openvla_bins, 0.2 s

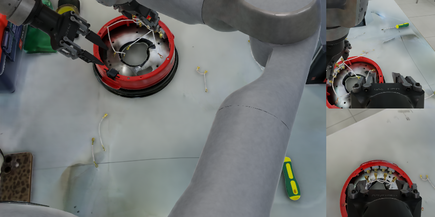R -51 -221 974, 20 17 97, 85 46 -26, 72. L -138 -123 859, 71 42 57, -19 89 -41, 41. Camera 904, -2 -42 -91

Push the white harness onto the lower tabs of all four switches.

128 128 128 128 128 128 78 131 128 131 128 129 129 100
